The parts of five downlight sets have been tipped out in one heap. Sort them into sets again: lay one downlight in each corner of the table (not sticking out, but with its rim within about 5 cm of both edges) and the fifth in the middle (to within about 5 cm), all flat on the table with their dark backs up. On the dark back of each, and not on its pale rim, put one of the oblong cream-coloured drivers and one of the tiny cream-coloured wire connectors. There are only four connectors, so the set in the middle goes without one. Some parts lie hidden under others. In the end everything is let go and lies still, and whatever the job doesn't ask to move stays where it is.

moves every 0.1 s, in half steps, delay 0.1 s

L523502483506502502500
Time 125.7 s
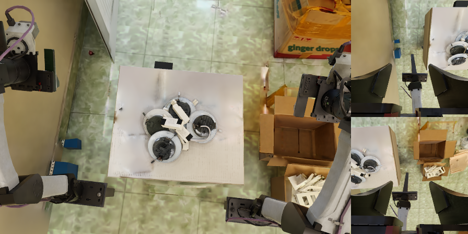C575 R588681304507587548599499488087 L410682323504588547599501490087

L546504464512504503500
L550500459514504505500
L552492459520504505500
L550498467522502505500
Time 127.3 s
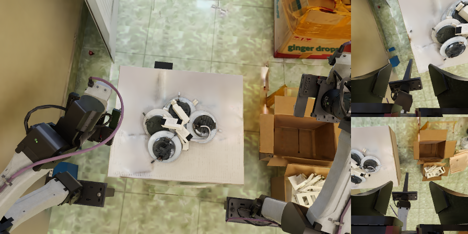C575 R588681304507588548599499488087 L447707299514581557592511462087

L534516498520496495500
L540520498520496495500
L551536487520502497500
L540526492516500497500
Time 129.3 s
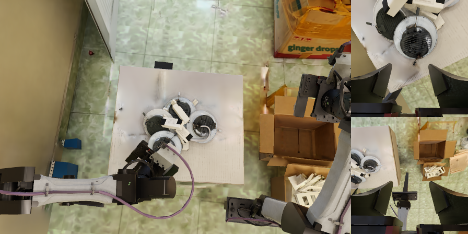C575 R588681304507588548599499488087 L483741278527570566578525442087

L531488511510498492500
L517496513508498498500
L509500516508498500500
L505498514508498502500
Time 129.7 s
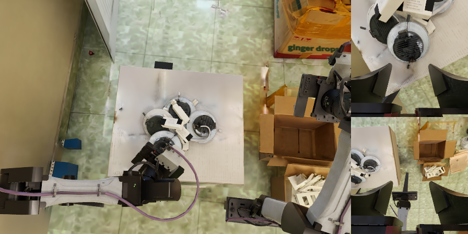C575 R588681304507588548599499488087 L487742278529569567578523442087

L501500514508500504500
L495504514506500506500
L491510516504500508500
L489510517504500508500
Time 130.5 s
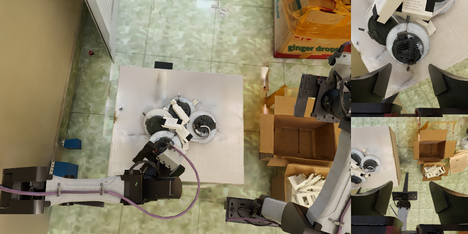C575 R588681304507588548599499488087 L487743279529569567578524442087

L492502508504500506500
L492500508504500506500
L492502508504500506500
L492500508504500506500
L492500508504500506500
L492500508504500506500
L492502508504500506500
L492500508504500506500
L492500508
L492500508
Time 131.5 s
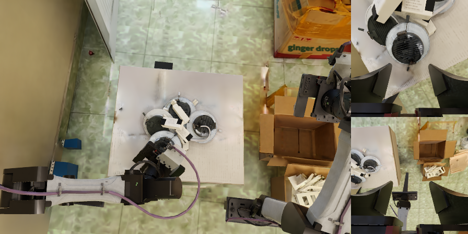C575 R588681304507588548599499488087 L487744279528569567577525442087

L492500506
L492500506
L494500506
L494500506
L494500506
L494500506
L494500506
L494498506
L494498506
L494498506
L494498506
L495500512
L497502518
L497502518
L501506514
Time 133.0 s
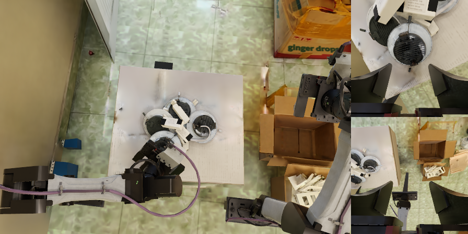C575 R588681304507588548599499488087 L486744281527569568578527443087

L503506512
L504506508
L504504506
L504502502
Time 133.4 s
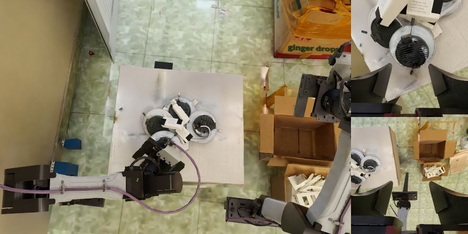C575 R588681304507588548599499488087 L486745282526568568577527443087

hold
hold
hold
L502510504
L502518510
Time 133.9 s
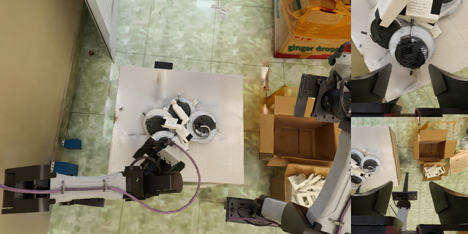C575 R588681304507588548599499488087 L487745282527568568577527443087

L507522516
L511522519
L527508523498502494500
L539496522498504492500
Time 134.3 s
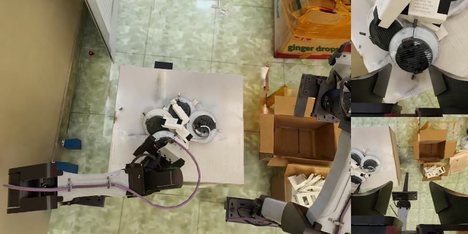C575 R588681304507588548599499488087 L486749286525568569578529444087

L545486520500504490500
L549476520499504488500
L549472516499504488500
L545474512499504488500
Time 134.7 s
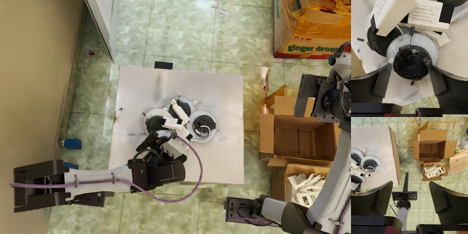C575 R588681304507588548599499488087 L488749289525568569578529444087

L536480504500504490460
L530484501498504490460
L528482501498502492460
L528482501498502490460
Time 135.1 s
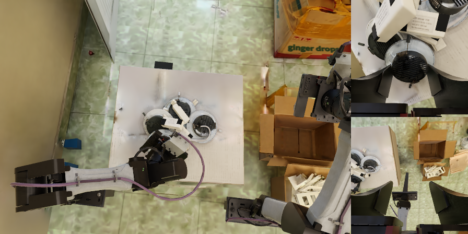C575 R588681304507588548599499488087 L490749290526568569578528443075

L528482501498502490460
L520466493498502492490
L511450485498502494490
L511422477498502492490
L513396471499502488490
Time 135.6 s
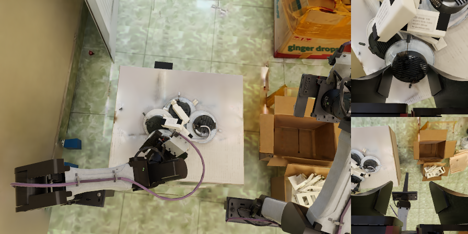C575 R588681304507588548599499488087 L489747290524569569577530443075

L511372481497500486490
L502366492493498488490
L485360513488496497490
L471358525482498501490
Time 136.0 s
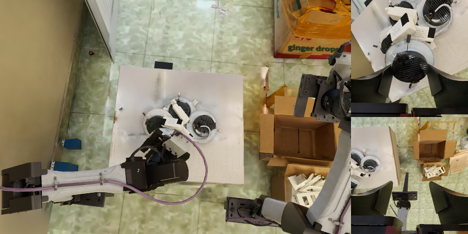C575 R588681304507588548599499488087 L492730288529568568578525442075

L460370538478498505490
L454384538476502507490
L460436542476506505490
L470476550478508503490
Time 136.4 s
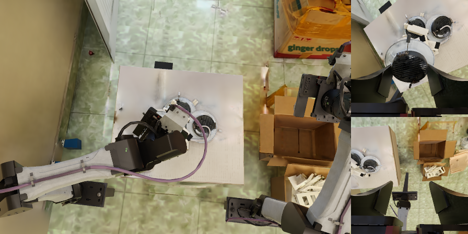C575 R588681304507588548599499488087 L487713299525574563581520445075

L481504551480510501490
L491514553482512499490
L497520556482512499490
L501520564484512495490
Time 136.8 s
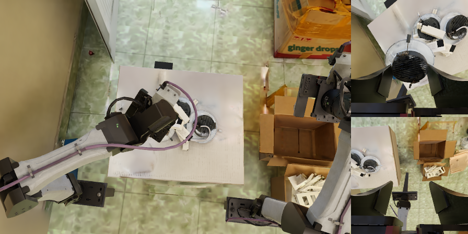C575 R588681304507588548599499488087 L481717308520580556581519445075

L512506549490510491490
L517498553491512488490
L517492561493512486490
L512496576493510484490
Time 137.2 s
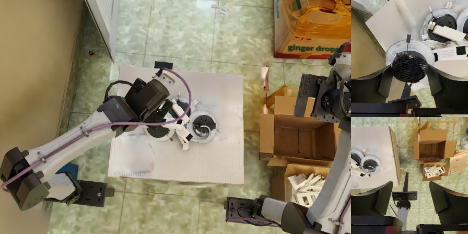C575 R588681304507588548599499488087 L476724316517586548580516443075

L515488561497508486490
L515492559495508486490
L513494563493510486490
L508502574489508489490
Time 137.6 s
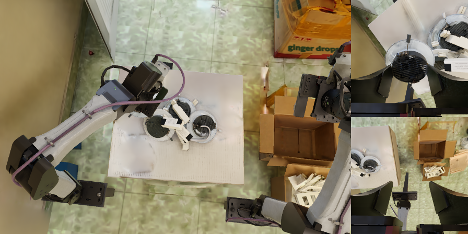C575 R588681304507588548599499488087 L473728327517589542581512442075

L505496558494506490490
L507502552492508490490
L506510548490510491490
L505516552488508491490
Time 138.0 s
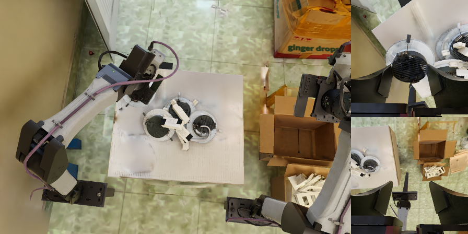C575 R588681304507588548599499488087 L470733337516591538581509442075

L499532554488506493490
L505540552490506491490
L516532543494508490490
L522530537495506488490
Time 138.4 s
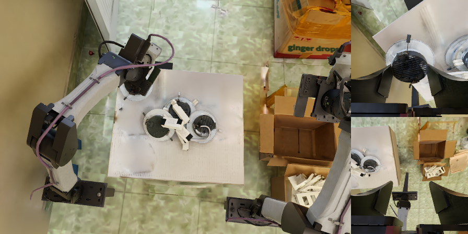C575 R588681304507588548599499488087 L466742344514594531582506443075

L524522533499506488490
L526516531501506486490
L523508527501504488490
L523504519501504488490
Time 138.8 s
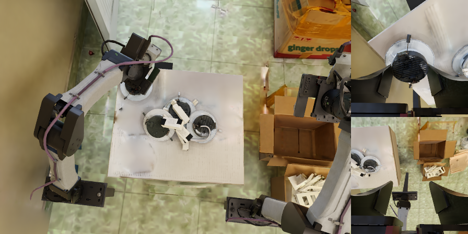C575 R588681304507588548599499488087 L465750347514595527582504442075

L523504511502504490490
L520502507502504490490
L518506503500504490490
L516512497498504492490
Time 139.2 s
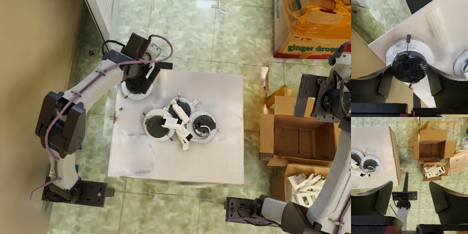C575 R588681304507588548599499488087 L465750348515595528582504442075

L514516493496504492490
L512518493496504494490
L514518493496504492490
L514512495496504492490
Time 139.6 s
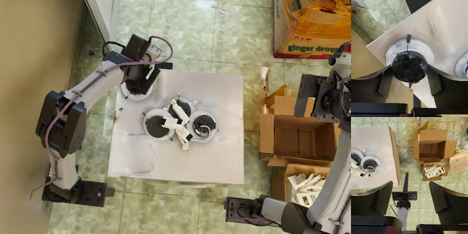C575 R588681304507588548599499488087 L465753347515595528581504442075

L514508497496502492490
L514504497498502492490
L514502499498502492490
L514500497498502492490
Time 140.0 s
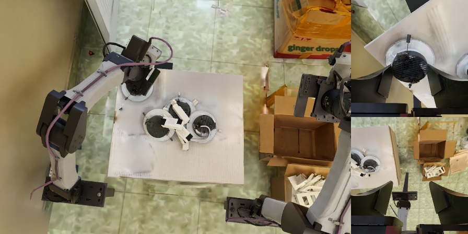C575 R588681304507588548599499488087 L465754347515595527581504442075

L514500497498502492490
L514500497498502492490
L514500497498502492490
L514500495496502492490
L514500495496502492490
L512500497498502494490
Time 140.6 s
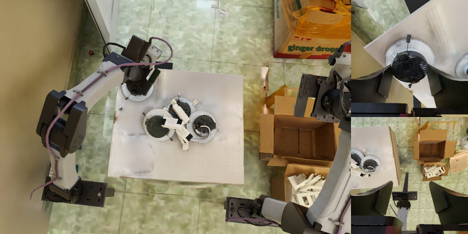C575 R588681304507588548599499488087 L466754347516595527581503442075

L510500498498502494490
L510500498
L510500498
L510500498
L510500498
L508500498
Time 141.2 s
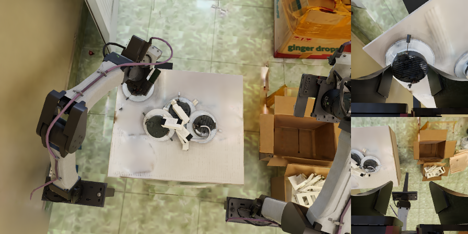C575 R588681304507588548599499488087 L466754347518595527581501441075

L506500500
hold
hold
hold
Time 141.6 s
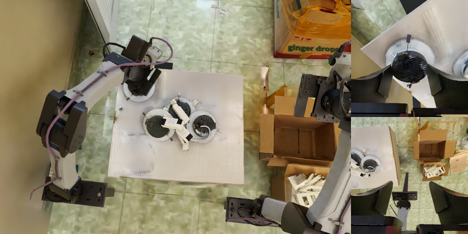C575 R588681304507588548599499488087 L467754347519595526581500441075

L502506502
L502510502500502498490
L502514500
L502516500
L500516498
L500512500
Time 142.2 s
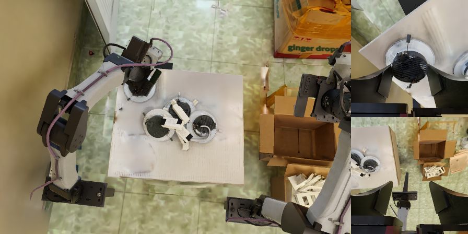C575 R588681304507588548599499488087 L467756347520595526580499441075

L500508498500502500514
L500506500500502500513
L500506500500502500512
L498506498
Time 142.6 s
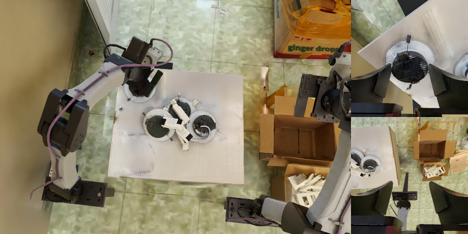C575 R588681304507588548599499488087 L467756347520594526580499440086

L498506496
L496506496
L496506494
L496482494
L496456492
L500424494500502500500
L504390496504504498500
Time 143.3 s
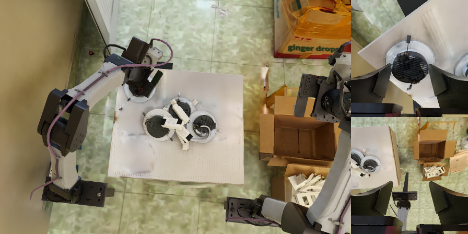C575 R588681304507588548599499488087 L467756346520595525580499440086

L515384483506516492500
L524390463505526488500
L531410438501540486500
L534430422497548484500
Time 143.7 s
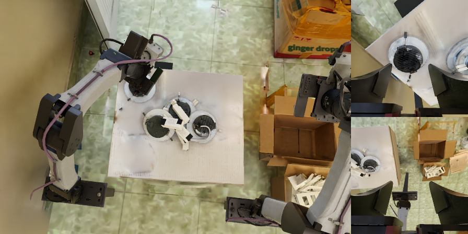C575 R588681304507588548599499488087 L469744345526593525575497434086

L540442414493554484492
L542444412493556482492
L540438420495554482490
L538432422497554480495
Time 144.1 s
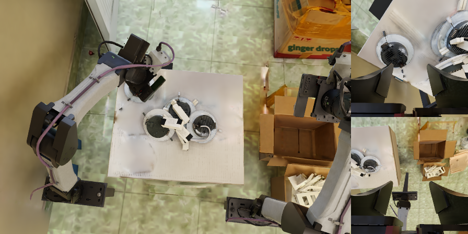C575 R588681304507588548599499488087 L474739337538591515556490418078

L538424426501554478492
L540420428501554476494
L541414430503556476491
L543410432503556476495
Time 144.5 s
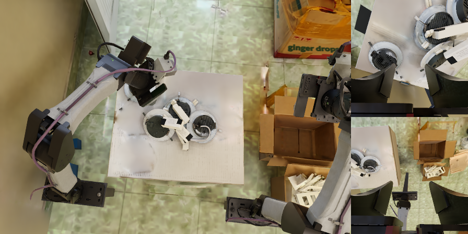C575 R588681304507588548599499488087 L480733329549587504533485407068

L545406432505556474492
L545406430505556474495
L538412424501556474492
L536414422499556476494
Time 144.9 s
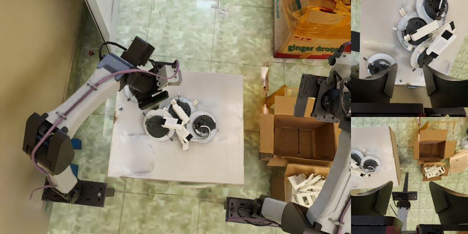C575 R588681304507588548599499488087 L486727323557582491507484402059

L534428422497554476493
L536442420495556478500
L528474423491548482500
L523494431489540487500
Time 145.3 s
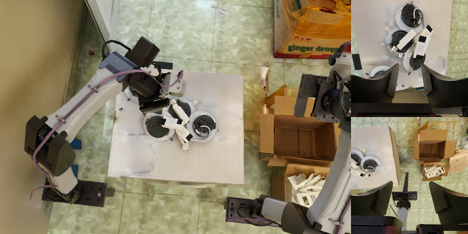C575 R588681304507588548599499488087 L491720315561576477481486403053

L515512439488530493500
L509518445486524497500
L504514452486518499500
L504512464490512498500
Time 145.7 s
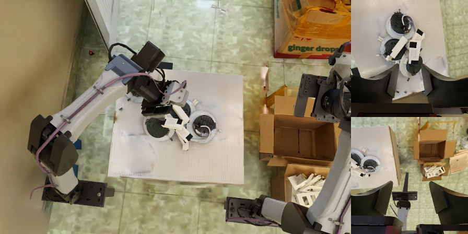C575 R588681304507588548599499488087 L493723312561573469469486406053

L505510470492508498500
L507510476492508498500
L511508481496506494500
L513504483496506494500
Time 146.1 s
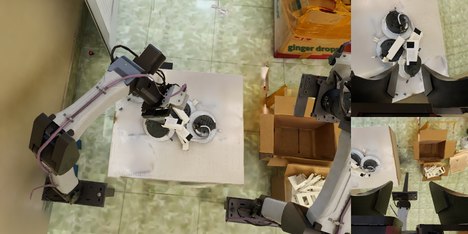C575 R588681304507588548599499488087 L493725311561573467468485407053

L509506484496504496500
L507504488496502496500
L505504486494502498500
L505500484494502498500
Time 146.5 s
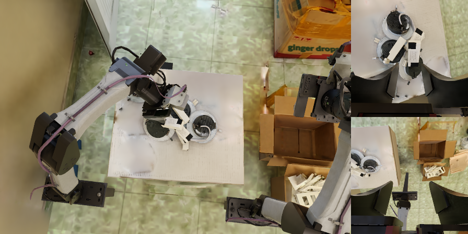C575 R588681304507588548599499488087 L493727311561572468468486406053

L505496484494502498500
L505496484494502498500
L503496482492502498500
L503496482492502498500
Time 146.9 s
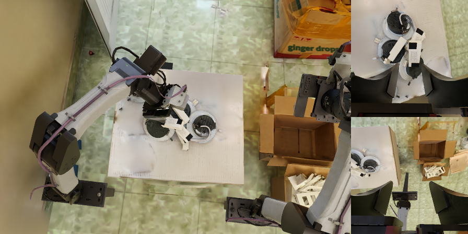C575 R588681304507588548599499488087 L494727311562572468467486406053

L503496482492502498500
L503496480492502498500
L503496482492502500500
L503496480492502500500
L503496482494502500500
L503496482494502498500
L501496482494502498500
L501496482494502500500
L503494482494502500500
L503494482494502498500
L503494482494502498500
L503494482494502500500
L503492482494502500500
L501492482492502500500
L501492482494502500500
L503492482494502498500
L503492484494502498500
L503492484494502498500
L503492482494502498500
L512496469492504498500
L522498457488504497500
L526508451488504499500
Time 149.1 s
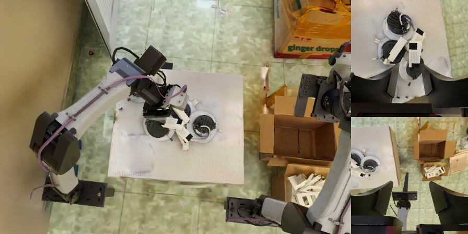C575 R588681304507588548599499488087 L494727311562572468467486407053

L527514449488502499500
L524516459490500500500
L520516467490498498500
L517510477492498498500
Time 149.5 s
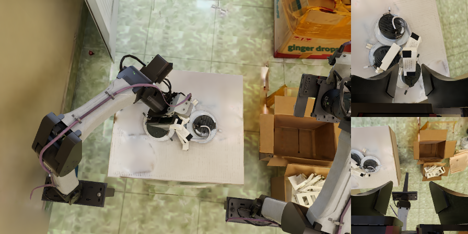C575 R588681304507588548599499488087 L497732306561571465465484408053

L515510479492498498500
L513504479494498500500
L511502477492500500500
L507500478492500500460
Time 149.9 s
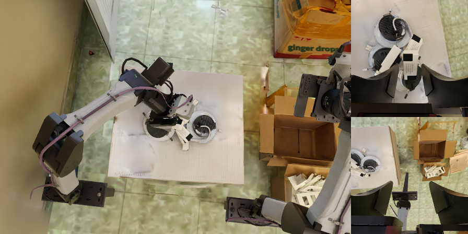C575 R588681304507588548599499488087 L499734305561571465466484407053

L505498480492500500460
L503498480492500502463
L503498480492500502471
L503498480492500502471
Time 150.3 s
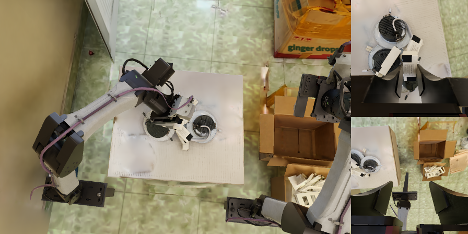C575 R588681304507588548599499488087 L499734305562571465466485407030

L503498480492500502471
L499476482492500502490
L493452484490500502490
L482436503494496504490
L471424519498492504490
L454446538501484514490
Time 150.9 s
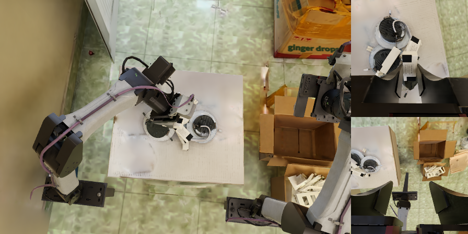C575 R588681304507588548599499488087 L499729306562571466466484407030

L437470553501476524490
L438486549503476526490
L439500553503474528490
L437510557503472530490
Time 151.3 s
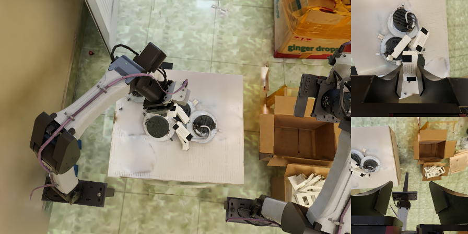C575 R588681304507588548599499488087 L492726315560576474478485404030

L441510557503472528490
L443510565505470528490
L445508569509470526490
L449508569509470524490
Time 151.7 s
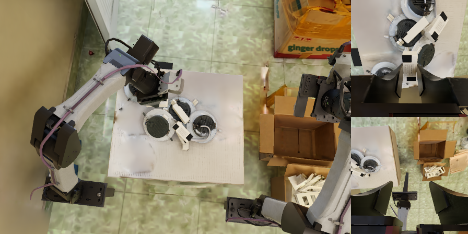C575 R588681304507588548599499488087 L484730325554583484492486401030

L446508573511470523490
L448508583515468523490
L452506582515470521490
L452508586517468523490
